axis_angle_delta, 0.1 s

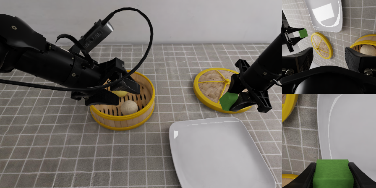R 351 -200 144, 8 26 -96, -99 -6 -10, 31. L 302 73 228, 20 -70 -68, 16 71 -68, 59. Camera 6 37 532, 69 0 -72, 0 -100 0

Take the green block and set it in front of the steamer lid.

right position: 0.4 -7.8 -2.6; rotation: -0.91 0.37 -0.18 13.7; gripper: 1.5
left position: -0.1 0.1 0.2; rotation: 0.60 0.55 -0.58 0.8; gripper: 6.0
